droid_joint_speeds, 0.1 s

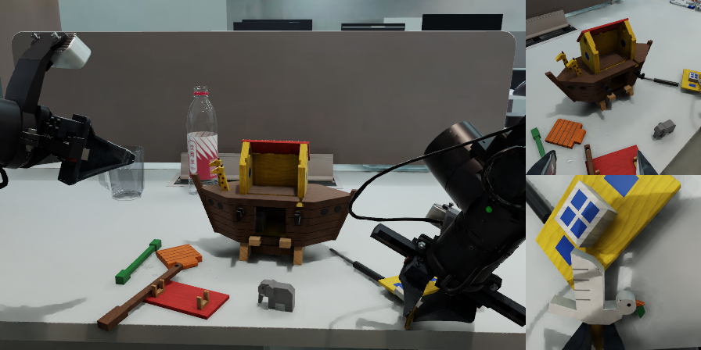R joints 25 76 27 -7 -2 49, 262 -172 15, 45 27 -85, -30 -85 -43, 7. L joints -15 38 23 -4 25 11, 254 162 199, 71 -63 -32, -66 -75 -2, 50. Camera -223 -18 306, 96 4 -26, 4 -100 0

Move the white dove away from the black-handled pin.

[-0.07, -0.26, 0.26, -0.58, -0.02, -0.11, 1.00, 0.00, 0.00, 0.00, 0.00, 0.00, 0.00, 0.44]
